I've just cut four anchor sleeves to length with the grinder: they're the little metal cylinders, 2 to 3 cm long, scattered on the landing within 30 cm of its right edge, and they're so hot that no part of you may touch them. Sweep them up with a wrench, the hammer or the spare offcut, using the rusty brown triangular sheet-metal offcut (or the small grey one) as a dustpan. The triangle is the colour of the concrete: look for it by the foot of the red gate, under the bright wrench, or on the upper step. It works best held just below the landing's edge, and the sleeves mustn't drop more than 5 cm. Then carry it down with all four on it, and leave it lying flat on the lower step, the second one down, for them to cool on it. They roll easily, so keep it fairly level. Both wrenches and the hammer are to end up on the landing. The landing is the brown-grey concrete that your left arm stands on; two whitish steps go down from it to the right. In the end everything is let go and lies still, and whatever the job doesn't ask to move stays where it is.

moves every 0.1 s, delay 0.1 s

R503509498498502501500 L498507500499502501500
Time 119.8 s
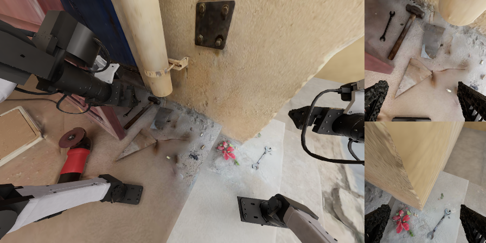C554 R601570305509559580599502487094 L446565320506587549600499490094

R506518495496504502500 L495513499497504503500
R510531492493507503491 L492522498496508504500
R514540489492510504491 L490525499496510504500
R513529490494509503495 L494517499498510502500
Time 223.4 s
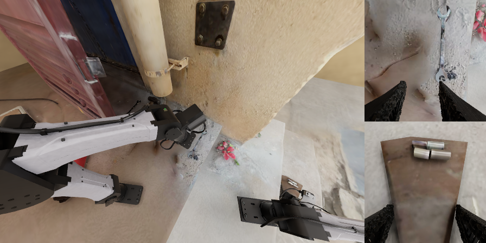C554 R669714249533576555585501448083 L501614305516594530585503447046

R501508496497502500490 L507491500500502497500
R501508496497502500490 L507491500500502497500
R501508496497502500490 L506492501500501497500
R501508496497502500490 L505494501500501497500
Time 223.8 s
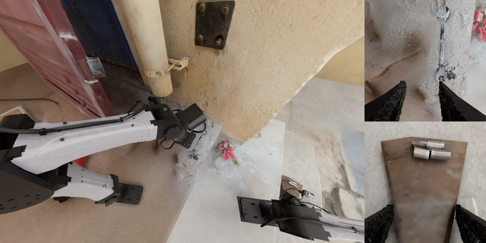C554 R669714249533576555585501448083 L501613305516594530585502447046

R501508496497502500490 L505494500500501497500
R501508497497502500490 L505494500
R501506497497502500490 L505494500
R500504498 L505494500
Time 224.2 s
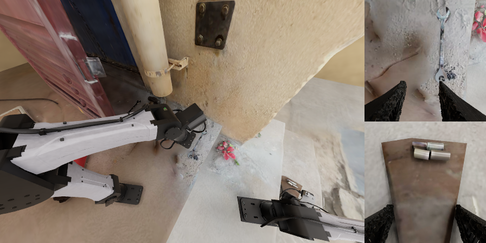C554 R669715249534577555585500447083 L501613305516594530585502447046

R500504498 L505494500
R499504498 L505494500
R498504498 L505494500
R498504498 L504495501
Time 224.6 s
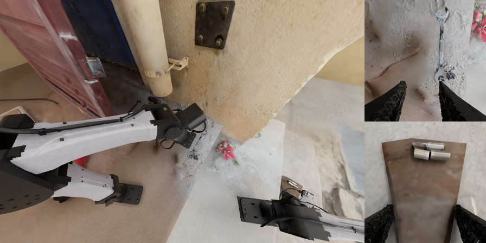C554 R670715249535577554585499447083 L501612305517594530585501447046

R498504498 L503496501
R498504498 L501499501
R498504498 L501500501
R498504498
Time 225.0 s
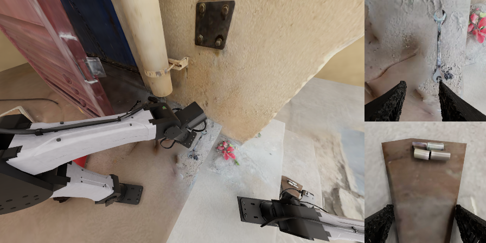C554 R670715249535577554585499447083 L502612305518594530584501446046

R498504498
R498504498
R498504498
R498504498498500501514
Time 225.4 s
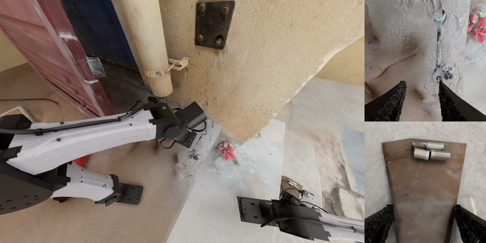C554 R670715249535577554584499446083 L502612305518594530584501446046

R498504498
R497503499
R494504499499500502492
R494504500499500502491
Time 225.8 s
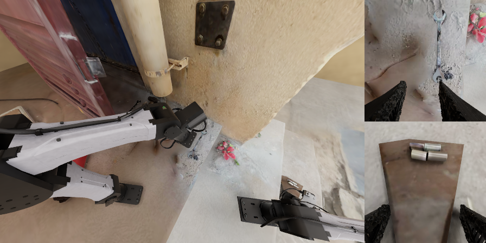C554 R671715249536576554584498446092 L502612305518594530584501446046

R494503499499499502494
R496503498
R496503498
R496503498
R496503498498499501509
R496503498498499501509
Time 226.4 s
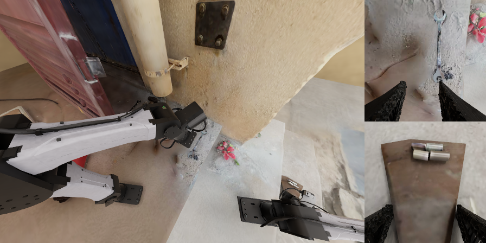C554 R671715249536576554584499445088 L502612305518594530584501446046

R495503498498499501506
R494503499
R493503499
R493504499
R493504499
R493504499
R489499492
R485495486
R476483481500498503500
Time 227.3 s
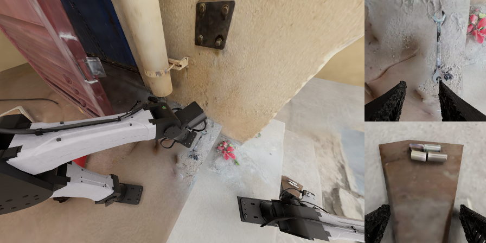C554 R671715249537576554584498446093 L502611305519594530584500446046

R470471476501497503500
R474455478501497503500
R489439484503497499500
R501431490503496496500
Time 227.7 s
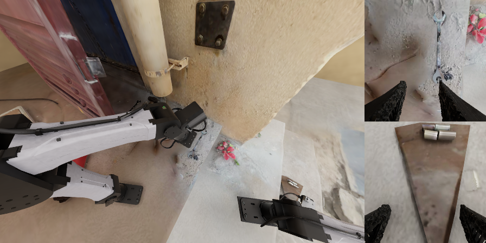C554 R661710241532580552583502445093 L502611305519594530584500446046

R500431492504497495500
R495440495505497498500
R490449498506498500500
R489460502507498501500
